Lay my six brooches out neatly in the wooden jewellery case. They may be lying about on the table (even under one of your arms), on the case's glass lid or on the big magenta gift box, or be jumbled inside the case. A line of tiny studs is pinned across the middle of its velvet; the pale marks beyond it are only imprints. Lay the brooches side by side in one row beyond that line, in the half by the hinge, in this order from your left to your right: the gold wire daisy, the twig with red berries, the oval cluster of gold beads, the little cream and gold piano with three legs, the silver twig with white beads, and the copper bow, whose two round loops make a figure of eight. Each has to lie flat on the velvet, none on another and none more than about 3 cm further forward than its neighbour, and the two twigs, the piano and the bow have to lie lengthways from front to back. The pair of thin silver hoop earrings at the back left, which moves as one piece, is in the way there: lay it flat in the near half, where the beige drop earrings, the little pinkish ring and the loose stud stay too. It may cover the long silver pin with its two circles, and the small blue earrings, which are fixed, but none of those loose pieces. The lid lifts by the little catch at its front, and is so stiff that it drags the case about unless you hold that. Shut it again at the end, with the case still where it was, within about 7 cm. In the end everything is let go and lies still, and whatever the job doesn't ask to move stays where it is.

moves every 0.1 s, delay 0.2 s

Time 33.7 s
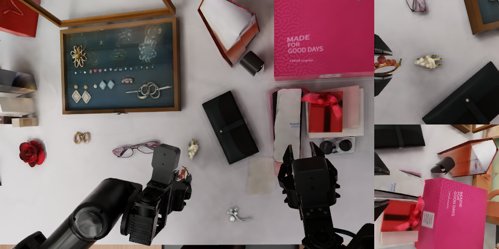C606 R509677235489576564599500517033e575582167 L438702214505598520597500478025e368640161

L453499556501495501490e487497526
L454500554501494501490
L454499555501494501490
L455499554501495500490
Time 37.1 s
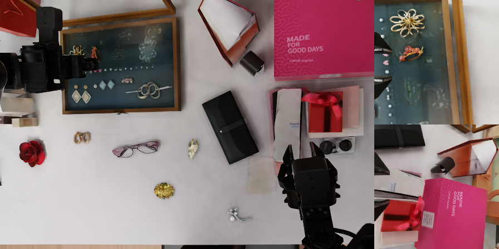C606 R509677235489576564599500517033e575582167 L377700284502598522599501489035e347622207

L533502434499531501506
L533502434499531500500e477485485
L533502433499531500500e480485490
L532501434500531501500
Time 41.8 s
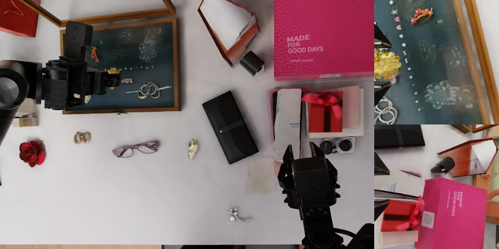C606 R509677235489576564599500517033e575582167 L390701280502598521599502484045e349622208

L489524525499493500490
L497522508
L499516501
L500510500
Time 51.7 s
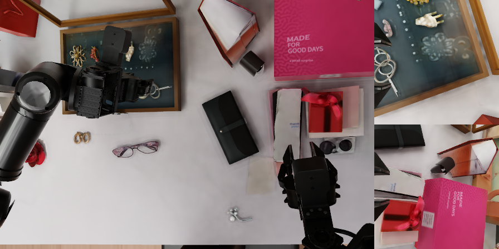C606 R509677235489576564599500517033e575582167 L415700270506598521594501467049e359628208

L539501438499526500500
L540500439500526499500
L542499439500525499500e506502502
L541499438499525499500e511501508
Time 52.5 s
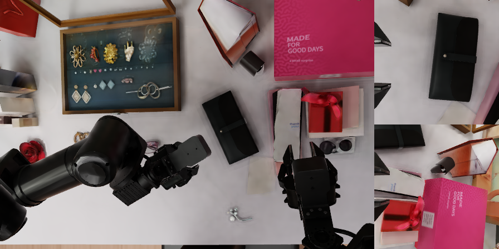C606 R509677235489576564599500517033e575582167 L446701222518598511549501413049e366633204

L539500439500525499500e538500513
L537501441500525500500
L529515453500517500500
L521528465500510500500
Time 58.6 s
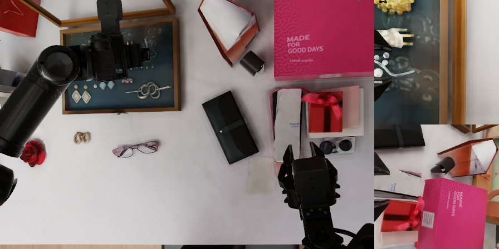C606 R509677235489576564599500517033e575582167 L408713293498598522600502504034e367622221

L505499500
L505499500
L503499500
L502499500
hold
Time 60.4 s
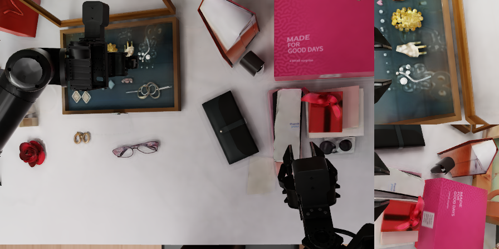C606 R509677235489576564599500517033e575582167 L402701285503598521599500486041e353618217

L467499463500533501500
L468499462500534501500
L468500461500534501500
L469500460500533501500e468471476
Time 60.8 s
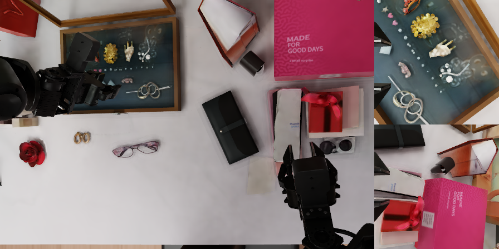C606 R509677235489576564599500517033e575582167 L389700270513597518581500441050e336608210

L469500459499533501500e472472473
L469501458499532501500
L468502458499532501500
L467503457499532501500
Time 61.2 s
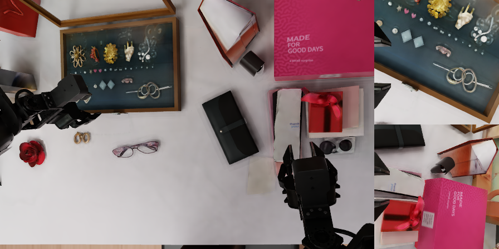C606 R509677235489576564599500517033e575582167 L376700255520597511543502410050e324596200

L465503458499532501500
L469516463498522501500
L472530471499512501500
L484529482499505501500
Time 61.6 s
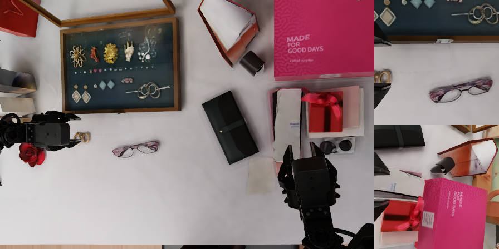C606 R509677235489576564599500517033e575582167 L364701240523597501497502400050e317587190

L492522492
L499511499
L498504498
hold
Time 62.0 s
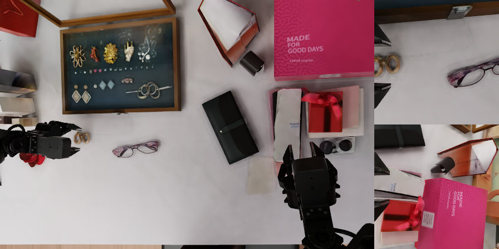C606 R509677235489576564599500517033e575582167 L359710234522598499490501401050e317589189

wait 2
L498507500
L497513500500498500500
L497515500
L498513499499498500500
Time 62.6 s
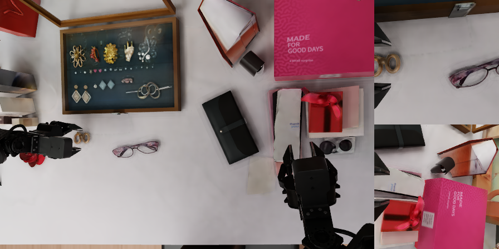C606 R509677235489576564599500517033e575582167 L358713234522598499490501400050e318590190

L499510500
L499508499
L499504499500500501477
L500502499500500500477
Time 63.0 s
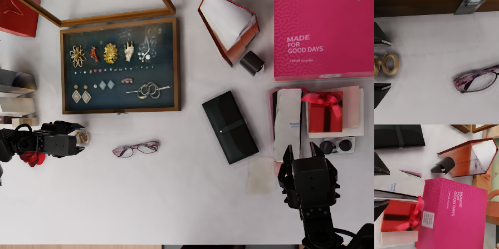C606 R509677235489576564599500517033e575582167 L358717234522598499493501400050e319593192

L500501500500500500484
L500501500500500500492
L499501500500500500493
L499501500500500500493
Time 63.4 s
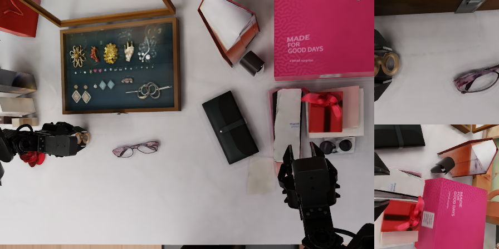C606 R509677235489576564599500517033e575582167 L358718234522598499492501400035e319593192

L500490500
L500479501
L509460512500495500490
L519448522501491500490
L534463536502481500490
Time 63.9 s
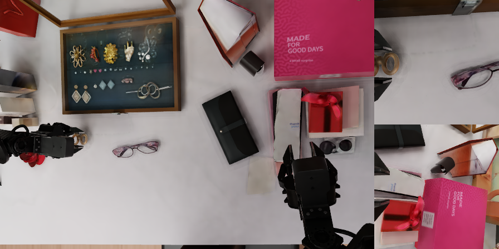C606 R509677235489576564599500517033e575582167 L358712234521598499494500400035e318591191

L541484542501471500490
L547494544501470499490
L544496546502469499490
L541497545501468500490e533542525
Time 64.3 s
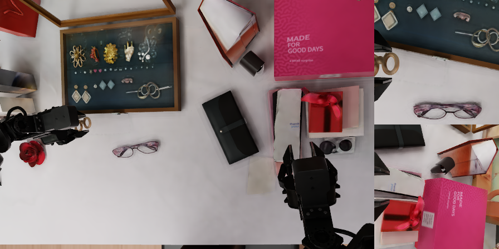C606 R509677235489576564599500517033e575582167 L372701247520598506528500404035e321593196

L540497544501468500490e540548521
L542498544501467498490
L540499543500467499490
L540500543500466499490
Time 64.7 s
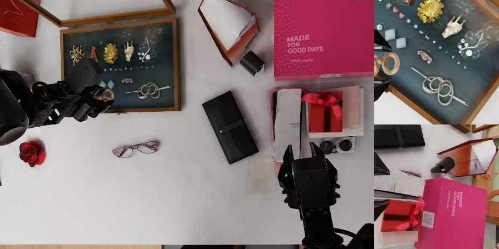C606 R509677235489576564599500517033e575582167 L390700265514598516569502428035e336609207

L541500541499466498490
L540501539499466498490e558518517
L541501540500465498490e555508518
L536512536500474499490
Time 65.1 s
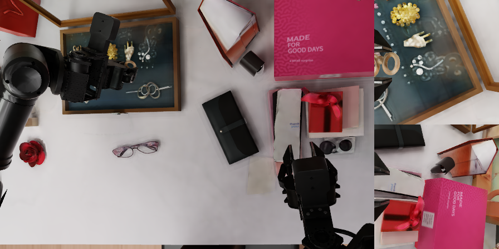C606 R509677235489576564599500517033e575582167 L407700283504598521595503469035e361624214

L534523531499482498490
L516525518499491500490
L505522506
L497517501
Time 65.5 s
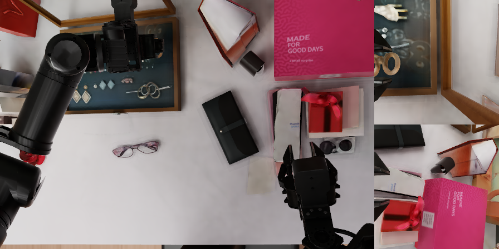C606 R509677235489576564599500517033e575582167 L421706297499598522600501503035e380625222

L499510500
L499504501
hold
Le497497503
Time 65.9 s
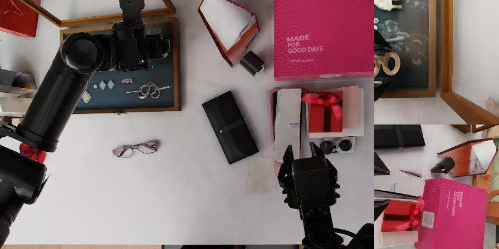C606 R509677235489576564599500517033e575582167 L421713297498598521600501504035e383623224

Le497497503
L496500502
hold
hold
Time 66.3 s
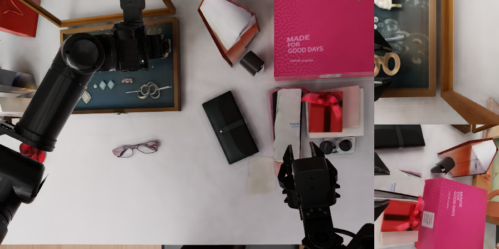C606 R509677235489576564599500517033e575582167 L421713297498598522600501503035e383623224

hold
hold
hold
hold
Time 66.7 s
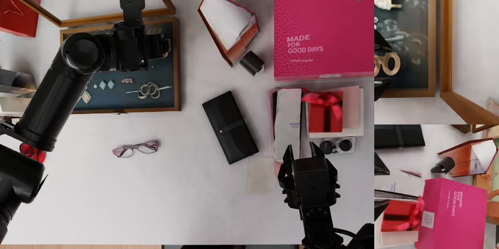C606 R509677235489576564599500517033e575582167 L421713297498598522600501503035e383623224

hold
L500500500500500500514
L500500500500500500505
hold
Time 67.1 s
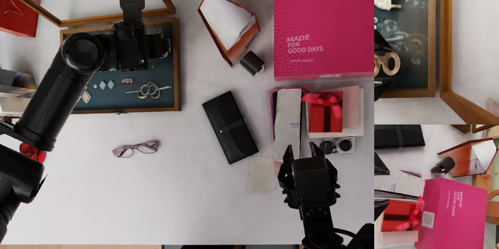C606 R509677235489576564599500517033e575582167 L421713297498598522600501504036e383623224

L500499500
R492503503 L499489500
R483505506 L498479500501500500500
R464508516501503501495 L490460496508500499504e462512479
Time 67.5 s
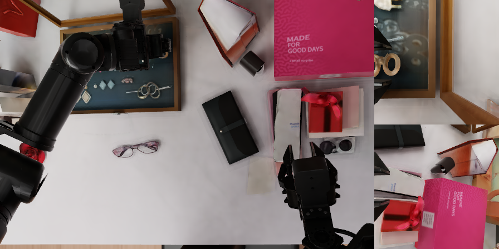C606 R508678235489577563599500517033e574585166 L421712297498598521600501504040e381623223

R450512523501504501495 L482446489513501499500e448516464
R439512528502503502500 L477441490515501501500
R438512529502503501500 L481438494515501500500
R437514527501503502500 L479438507514501499500
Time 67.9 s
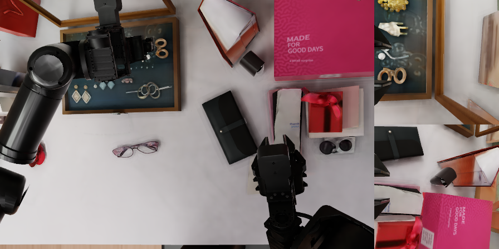C606 R493683240492578563599499514029e561608157 L415694295497594533600502504043e368626216

R437514526501503502500 L477439516513500499500
R439515525e435541517 L476438523512500500500
R438516524500502501500e434533518 L477438526511500500500
R439517523500504501500 L476439530511500501500
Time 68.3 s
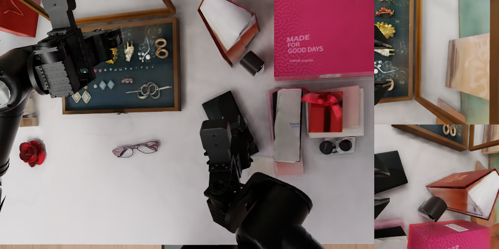C606 R469690250495577564600499509029e537632163 L406669299497586550600501504043e355625210

R439516523500503501500 L476440531511500501500
R441518521500502501500 L476453543508500500500
R444520519501502500500 L477467554506500500500
R464526512 L477487561
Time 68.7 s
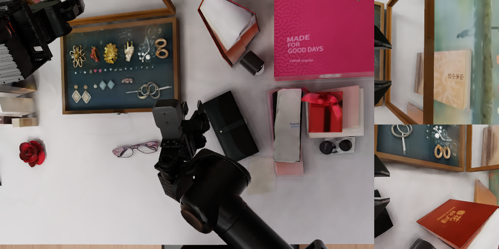C606 R445698259497577564600500505029e513642171 L396646311497578562600501504043e350617216

R483529507e489499522 L483501563
R497523504e502498519 L489522546
R500513503 L495536530
R499506501500499500471 L500535514
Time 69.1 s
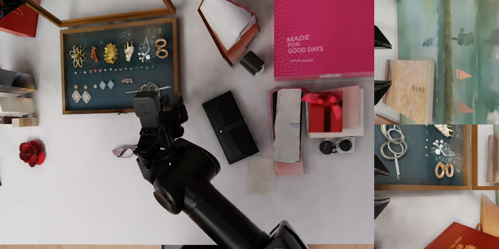C606 R432708263498577564600501503029e500643178 L387643336497575566600500504043e354607228

R499502500500500500471 L502522506
R499500501500500500483e505499509 L502509504
R500500501500500500491e505499509 L502503501
R500500501500499500491
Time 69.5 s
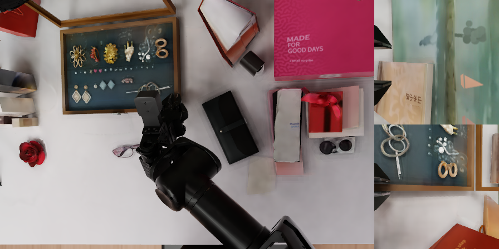C606 R432711263498577564600500503010e501642181 L386654342496576565600501505043e358605231

R500500501500500500491 L502500500
L502500500
hold
hold
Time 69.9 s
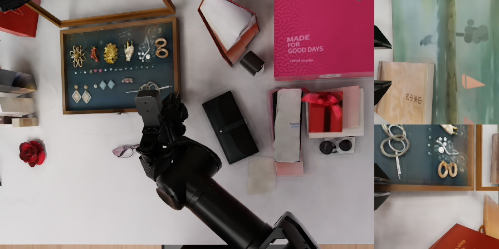C606 R432711264498577564600500503010e502642182 L386654342496576565600501505043e358605231

hold
hold
hold
hold
hold
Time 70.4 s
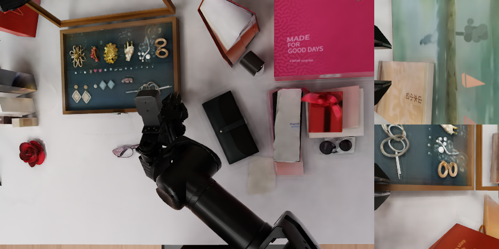C606 R432711264498577564600500503010e502642183 L386654342497576565600501504043e358606231

L500498492
L500496483
L498495469497499500500
Re506498510 L499493459496499500500
Re507498512 L500494453494500500500
L501501448492501500500
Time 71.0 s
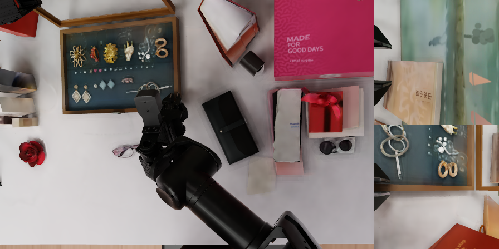C606 R432711264498577564600501503010e502642183 L387651333496577564600500506043e354609226

L501505447491501500500
L501509447490501500500e492515477
L501513448490501500500e490513476
Re506497511 L501516449491501500500
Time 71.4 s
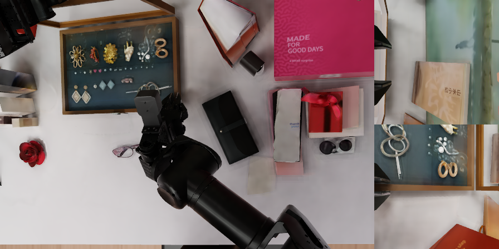C606 R432711264498577564600500503010e504642186 L388650313496584555600500506043e348614217

R500500500500500500516e507497513 L501520451493501500500
R500499500501499499516 L501524452494500500500
R501499500500500499513 L501528455496500500500e476498468
L501529458e475494468
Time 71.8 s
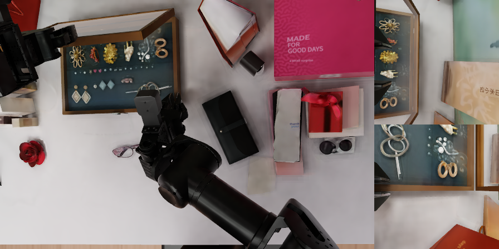C606 R432711264497577564600500504017e505641188 L389656293497589546600500505043e344619206

R500490498 L499532460
R500481498 L502536461
R507467484e524498500 L501538464
R515458471e534498491 L501539467
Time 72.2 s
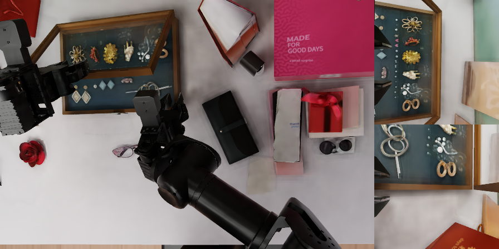C606 R432708263498577564600500503025e507641188 L389667278497589545600500505043e337619193

R529466463 L500541470
R540476459500500501500 L500542472
R550482458499501500500 L501544475
R548481459e548483461 L500545479
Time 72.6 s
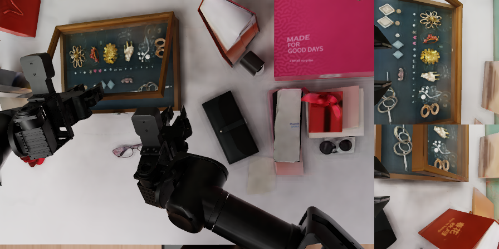C606 R441693253498576565600500503025e520639183 L390682267498589545600500505043e336622182

R549481459499502500500e546478459 L500541483
R550482458 L500535487
R545485463 L500525492
R539486467 L500518494
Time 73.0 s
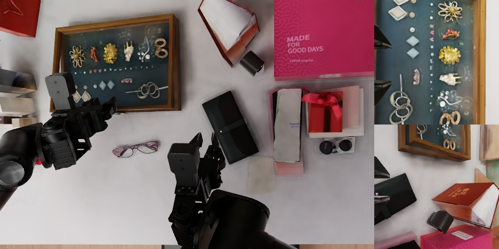C606 R462684237499576565600501501025e540631169 L390698260498590544600500505043e338624176

R526491476498501500500e523476480 L500513495
R516495484e511485483 L500512496
R508498491 L500508496
R503501496 L500504497
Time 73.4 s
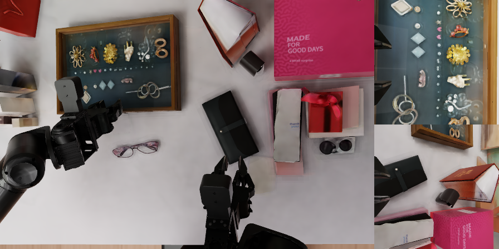C606 R475679227500576565600500500025e554620161 L390705259498590544600500505043e339626175

L500503497
L500503497
L500503497
L500502497
L500502498
L500501498
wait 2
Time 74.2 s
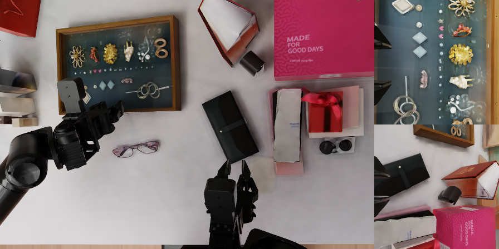C606 R476679225500577564600501500025e555618159 L390706259497590544600500505043e339626175

hold
L500491499
L500481498
L494465489507500501500
L489453478514500501500
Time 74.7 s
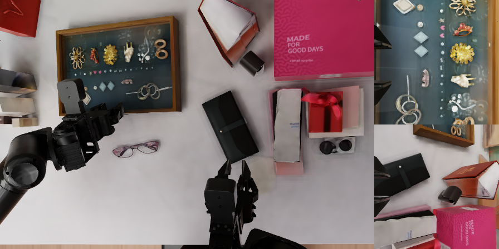C606 R476679225500577564600500500025e555618159 L390704257498591542600500505043e338624174

L489459466515500501500
L491467464515500500500
L495479471510501499500
L496487481506501500500e493482481
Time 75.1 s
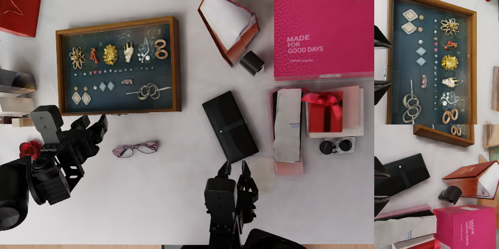C606 R476679225500577564600500500025e555618159 L386688248496581558600501505043e329614163

L497491495504500500500e499493489
L500495500
L500496504
L500496505
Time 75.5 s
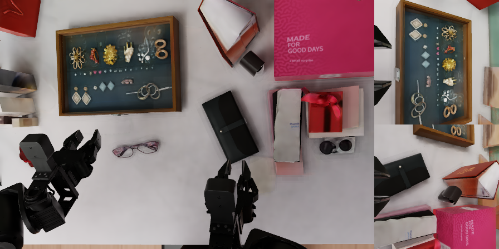C606 R476679225500577564600500500025e555618159 L385685240496577564600501504043e325606155

L500496505
L500496505
L500497504
L500498503
L500498502
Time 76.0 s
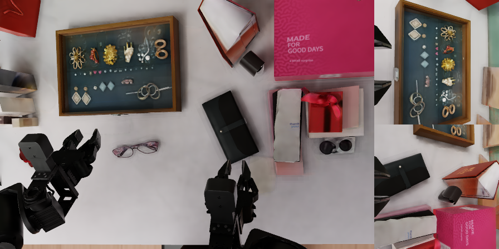C606 R476679225500577564600500500025e555618159 L385684241497577564600501505043e325606155

hold
hold
hold
hold
